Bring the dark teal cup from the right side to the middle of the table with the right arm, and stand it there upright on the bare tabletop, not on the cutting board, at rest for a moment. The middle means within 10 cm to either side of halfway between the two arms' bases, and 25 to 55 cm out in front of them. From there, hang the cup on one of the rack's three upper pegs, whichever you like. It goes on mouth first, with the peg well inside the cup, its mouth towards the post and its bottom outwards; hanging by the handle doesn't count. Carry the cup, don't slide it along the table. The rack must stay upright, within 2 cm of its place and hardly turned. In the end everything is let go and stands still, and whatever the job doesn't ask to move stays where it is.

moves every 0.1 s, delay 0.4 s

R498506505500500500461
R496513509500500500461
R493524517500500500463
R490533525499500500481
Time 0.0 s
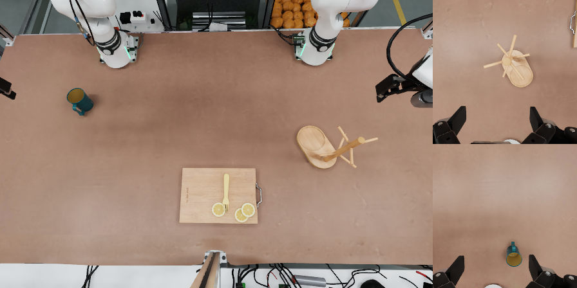C571 R341646338499600504400499504090e358596451 L619649331506600503400506506089e623596446

R488535532
R488535538498499499500
R488535541497499499500
R489535541497499499500
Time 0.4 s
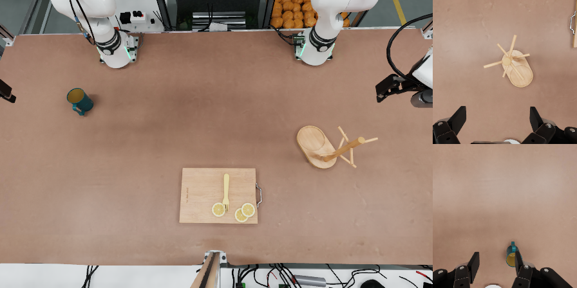C571 R340651339499600505400499505050e358595452 L619649331506600503400506506089e623596446

R490536541497498499500
R490537541497498499500
R490536539497498499500
R490536539497499499500
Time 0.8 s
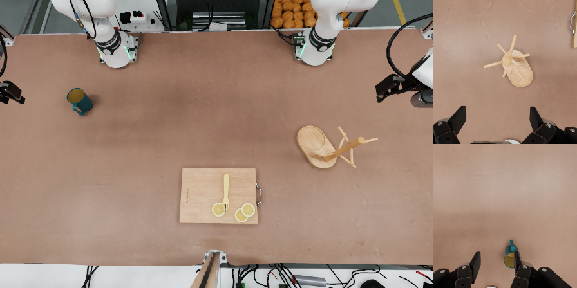C571 R336663347500600505400500506050e359594459 L619649331506600503400506506089e623596446

R490536539497499499500
R490535538497498499500
R489535538496498499500
R489535537496498500500
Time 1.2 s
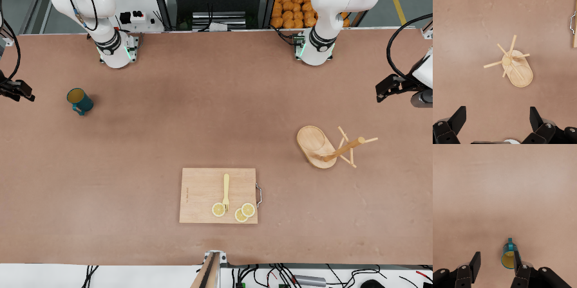C571 R333675356502600504400501506050e359594467 L619649331506600503400506506089e623596446

R489534537496498500500
R490534537497498500500
R490534537497498500500
R489533536497498500500
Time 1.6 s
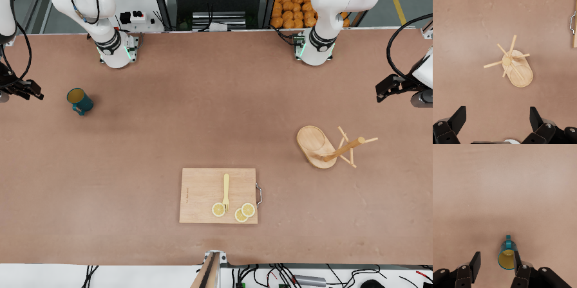C571 R329687364503600504400503506050e359594473 L619649331506600503400506506089e623596446

R489534536496498500500
R489533536496499500500
R489533535496499500500
R490532535497498500500
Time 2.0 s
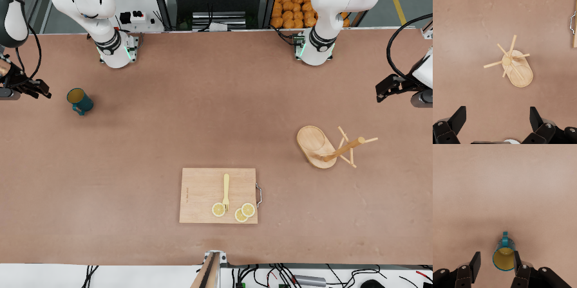C571 R326699373505600503400504506050e360594478 L619649331506600503400506506089e623596446

R490532535497498500500
R490532534496498500500
R491530531496498500500
R493525528497498500500
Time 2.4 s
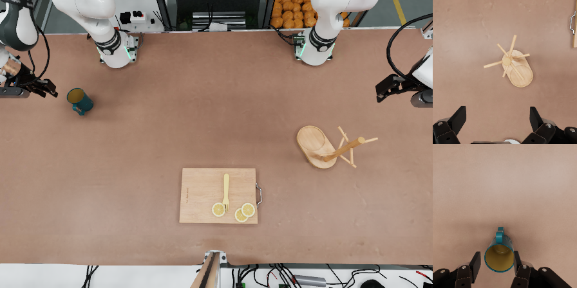C571 R323711381506600502400506507050e360594480 L619649331506600503400506506089e623596446

R494520524497498501500
R495515520497498501500
R496512516497498501500
R497508513497498501500
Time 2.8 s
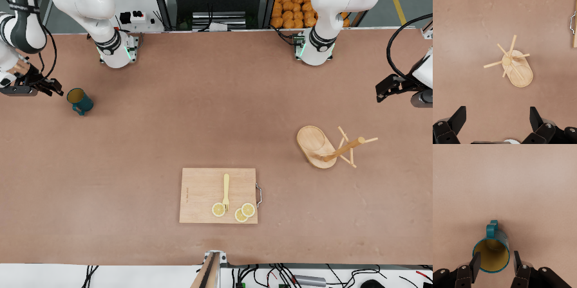C571 R319722390507600502400507507050e359594481 L619649331506600503400506506089e623596446

R497506511498498501500
R497505510
R496505510
R496505509
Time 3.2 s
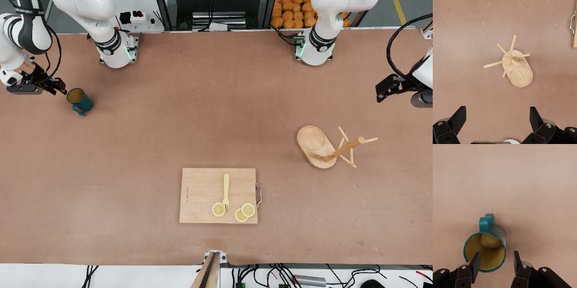C571 R318727394507600501400506506050e359594482 L619649331506600503400506506089e623596446

R496506509
R496505508
R497503507
R497502505
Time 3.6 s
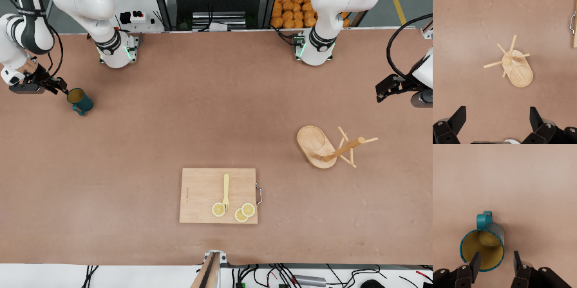C571 R318729396506600501400506506050e359595482 L619649331506600503400506506089e623596446

R498501504
R498500503
R498500503
R498500503
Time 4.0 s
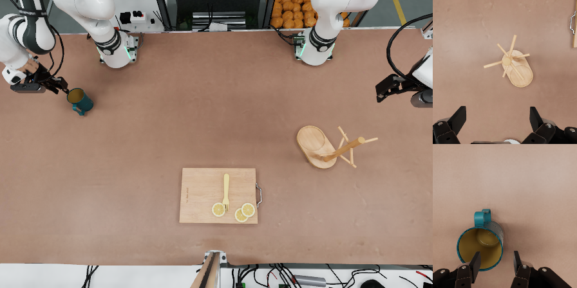C571 R318730397506600500400506506050e359595482 L619649331506600503400506506089e623596446

R499499503
R500498502
R501498501
R501497500
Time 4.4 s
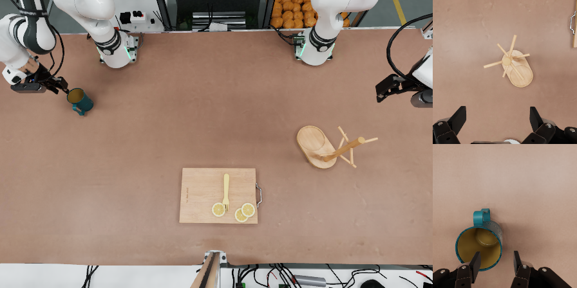C571 R317731398506600500400506505050e359595482 L619649331506600503400506506089e623596446

R501497500
R501497500
R501498500
R501499501
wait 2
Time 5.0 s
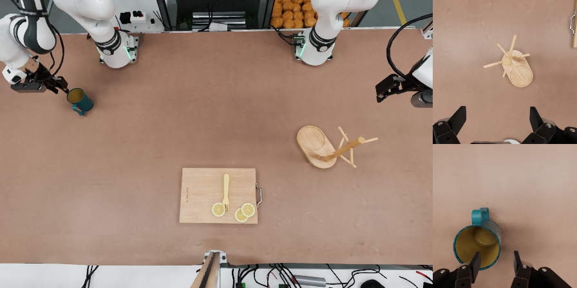C571 R317731398506600500400506505050e359595482 L619649331506600503400506506089e623596446

hold
hold
hold
R500505500500500500492
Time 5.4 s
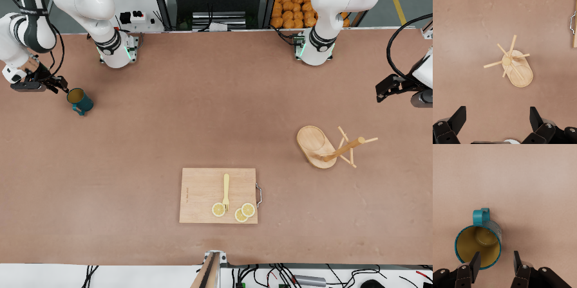C571 R317730398506600499400506505050e359595483 L619649331506600503400506506089e623596446

R500509500500500500492
R501519500500500500493
R500525499
R500529498
R499525497
R499524496
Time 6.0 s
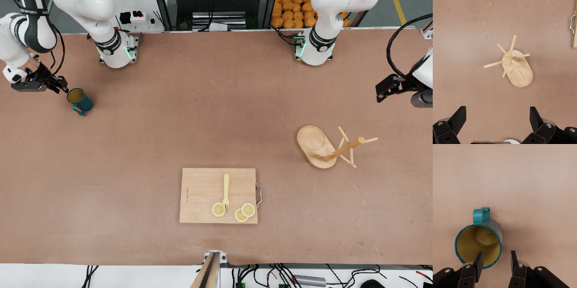C571 R317731398506600498400506505042e359595483 L619649331506600503400506506089e623596446

R499522495
R500521494
R500521494
R501520494
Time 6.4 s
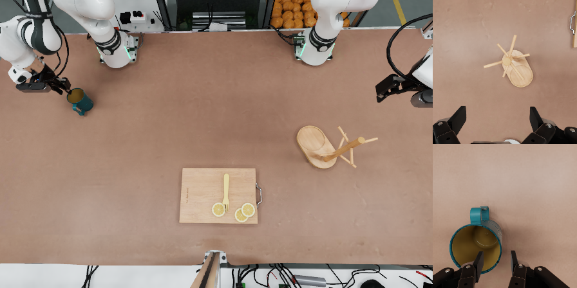C571 R318736399505600498400505505042e358594480 L619649331506600503400506506089e623596446

R501518494
R501517495
R502518495
R502516494
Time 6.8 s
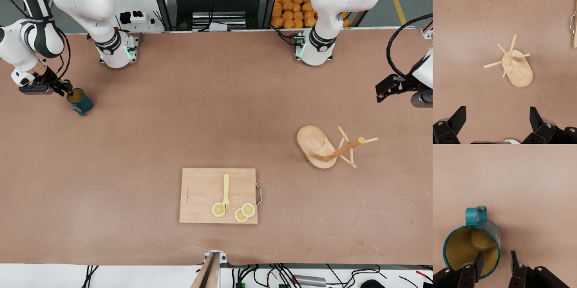C571 R317740399504600498400504504042e356594476 L619649331506600503400506506089e623596446

R502514495
R502511495
R502510494
R501509494
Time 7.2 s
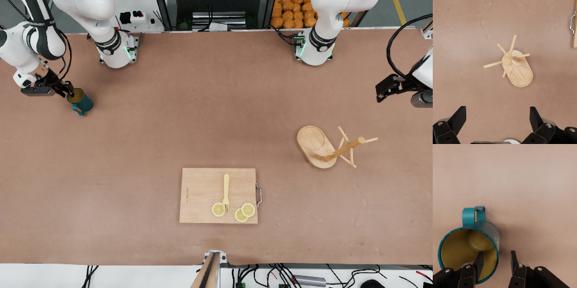C571 R317742399504600498400504504042e356594474 L619649331506600503400506506089e623596446

R501509494
R500509496
R499507497
R498504497
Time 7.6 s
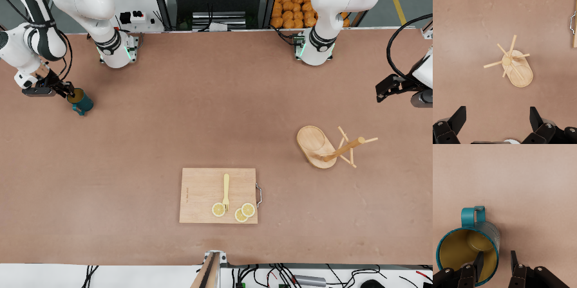C571 R317742399505600498400505504042e355594472 L619649331506600503400506506089e623596446

R497501497
R498499497
R499498499
R501498500
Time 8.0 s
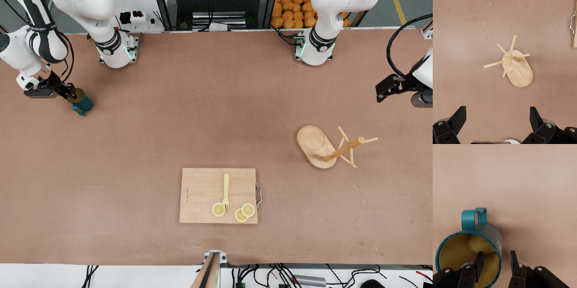C571 R318745399506600499400506505042e354594469 L619649331506600503400506506089e623596446

R502498501
R502498502
R502498502
R502498502
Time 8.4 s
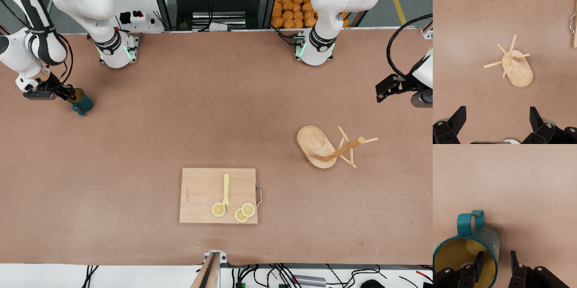C571 R317745398505600499400505505042e354594467 L619649331506600503400506506089e623596446

R502498502
R502498502
R502498502
R502498502
R502498501
R501498501
R501498501
R501498501
R501498501
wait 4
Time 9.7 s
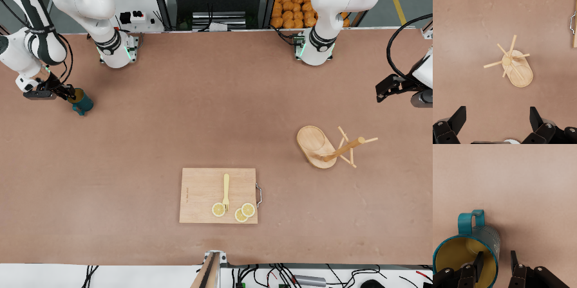C571 R317745398506600499400506505042e354594468 L619649331506600503400506506089e623596446

hold
hold
hold
R499500500500500500460
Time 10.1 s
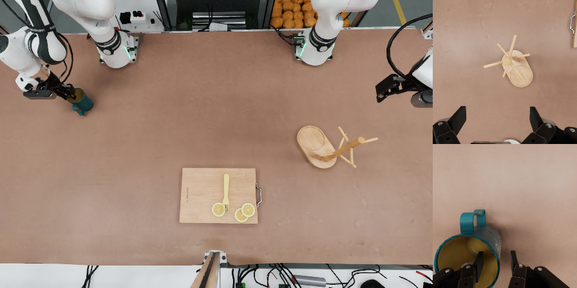C571 R318744398506600499400506505042e354594469 L619649331506600503400506506089e623596446

R499500500500500500460
R499500499500500500460
R499500499500500500477
R499500499500500500494
R499501500500500500494
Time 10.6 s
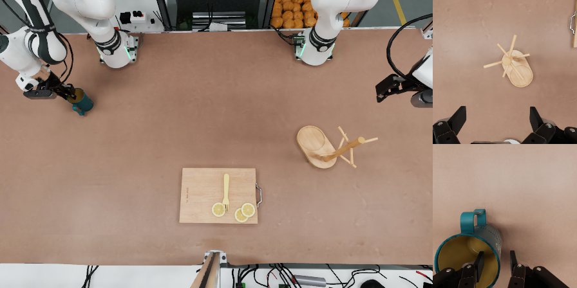C571 R318745398506600499400506505023e354594469 L619649331506600503400506506089e623596446

R499501500500500500494
hold
hold
hold
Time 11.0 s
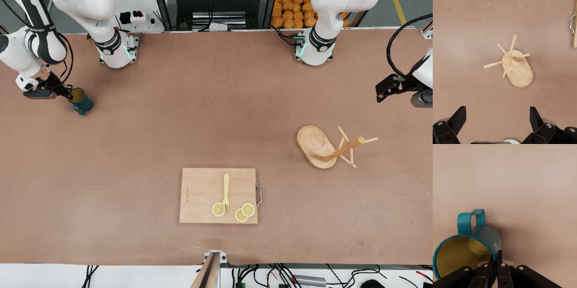C571 R318744398506600499400506505006e354594470 L619649331506600503400506506089e623596446

hold
R499492499
R500484499
R512468495
R523453491
R535454485500499501495
R542460483499499502495
R544472483
R548484484500499502495
R551492485501499501495
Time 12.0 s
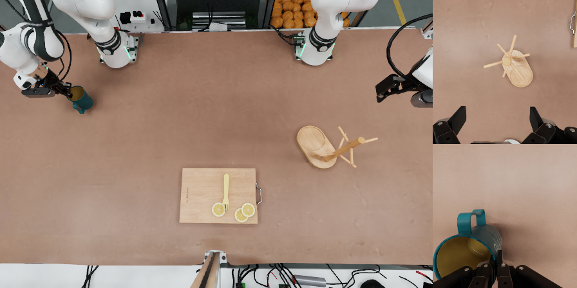C571 R322737397508600500400508503006e357594476 L619649331506600503400506506089e623596446

R551496486501499501495
R552497485501499501495
R552497485501498501495
R551497484
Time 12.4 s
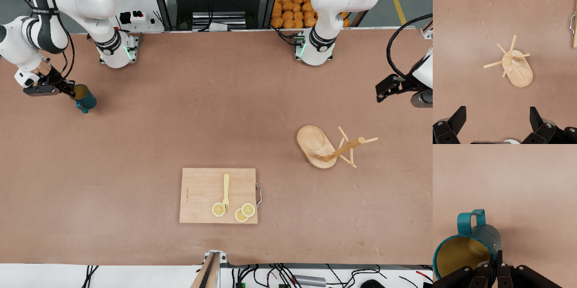C571 R334730392507600499400507499006e360595484 L619649331506600503400506506089e623596446

R551497483501499500495
R551497480500499500495
R550498478500498501495
R551499477501498501495
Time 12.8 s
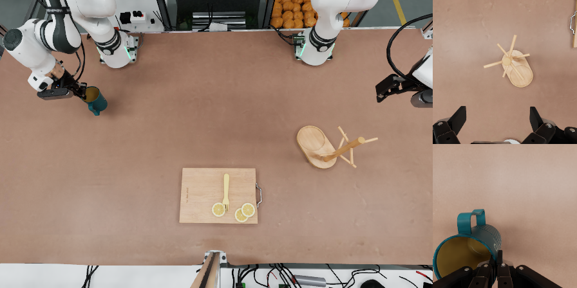C571 R348730388506600499400506494006e360595484 L619649331506600503400506506089e623596446

R552501476501498501495
R552503476
R553505475502499501495
R555506474502499501495
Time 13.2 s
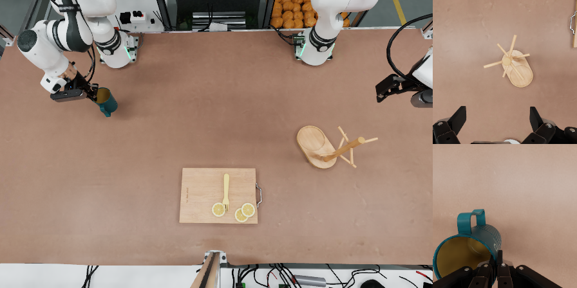C571 R361728385507600498401506489006e360595483 L619649331506600503400506506089e623596446

R555506475502498500495
R556506475502498500495
R557506475502498500495
R557506476
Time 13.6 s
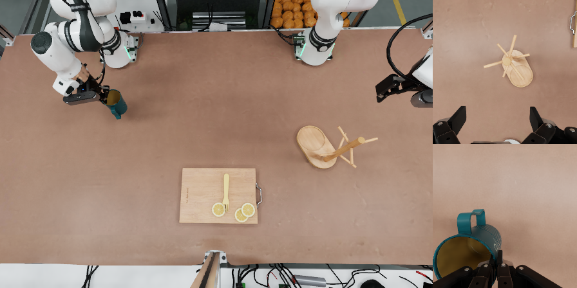C571 R374727380506600499401506485006e361594478 L619649331506600503400506506089e623596446

R559507476502499500495
R560507477502499500495
R559507478502498499495
R560508478502498499495
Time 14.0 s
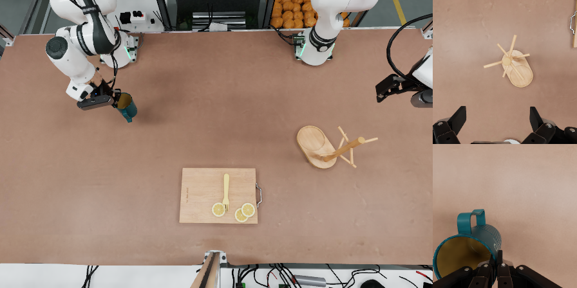C571 R386726375506600499402505480006e363594471 L619649331506600503400506506089e623596446

R560508478502498500495
R560508479
R560508480502499500495
R559508480502498501495
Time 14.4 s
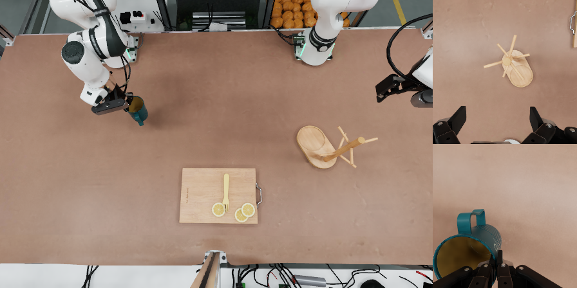C571 R400726370506600499403505475006e366594464 L619649331506600503400506506089e623596446

R557508481502497502495
R557508481503497502495
R558509481503497502495
R557509481503498502494
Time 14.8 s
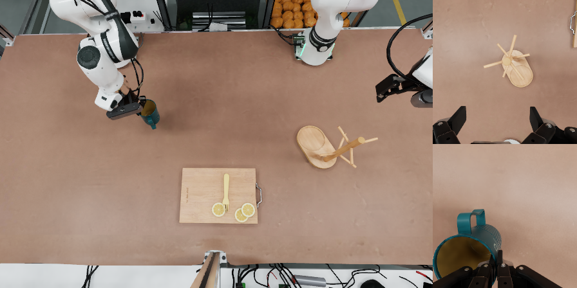C571 R414726364508600499404507471006e369595456 L619649331506600503400506506089e623596446

R558510481502498502494
R559510481502498502494
R558510482502498502494
R558510483502498502494
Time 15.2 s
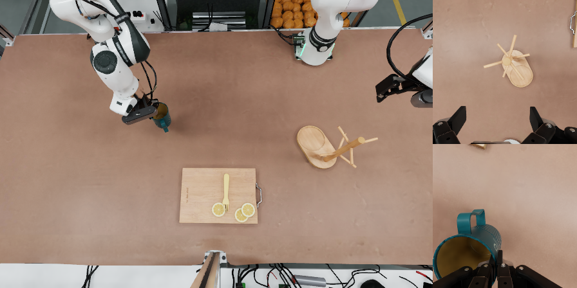C571 R428725360508600499406507466006e372597448 L619649331506600503400506506089e623596446

R559510482502498502494
R558510483502498502494
R559511483502498502494
R560511483502498502494
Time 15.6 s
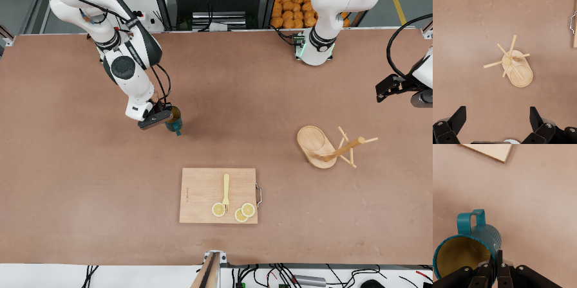C571 R441725355508600500408507462006e377601440 L619649331506600503400506506089e623596446

R559512483502498502494
R560512483502498502494
R560513482502498502494
R559513483502499502494
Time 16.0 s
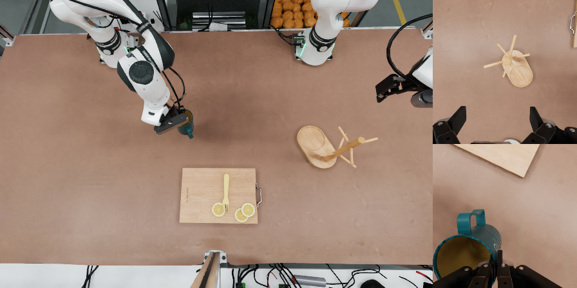C571 R454724350507600500410507457006e382605432 L619649331506600503400506506089e623596446

R560515483502499502494
R560517483
R559518483501500502494
R558525483
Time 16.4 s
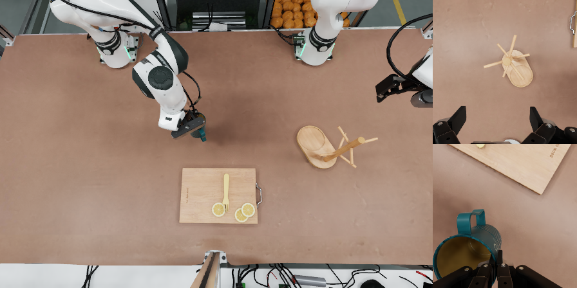C571 R468723345507600501412507453006e388612425 L619649331506600503400506506089e623596446

R555531483
R550535484501502502494
R539540487501503502494
R528542490500504502494
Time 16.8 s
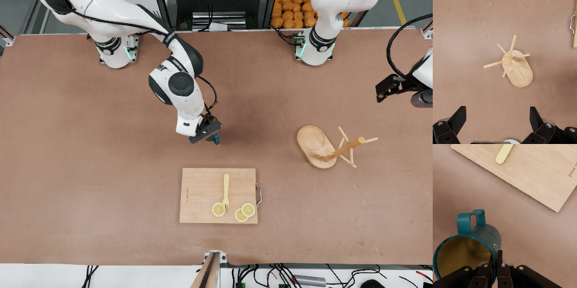C571 R482724341507600502414507449006e395621418 L619649331506600503400506506089e623596446

R520540493500504502494
R514533496500504502494
R512528498499504502494
R511525499499504502494
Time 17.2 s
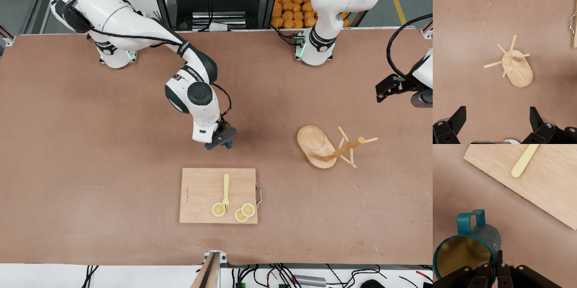C571 R492730337507600503415508448006e402632414 L619649331506600503400506506089e623596446

R511522500499504502494
R511522500499504502494
R511524500499504502494
R510524500498504502494
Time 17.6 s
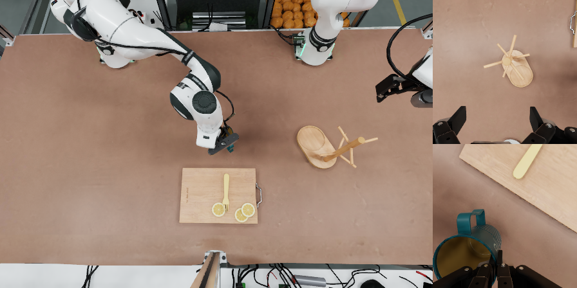C571 R493736336507600504415508449006e404636411 L619649331506600503400506506089e623596446

R510524500498504501494
R511524500498504501494
R510523501499504501494
R509523502499504502494
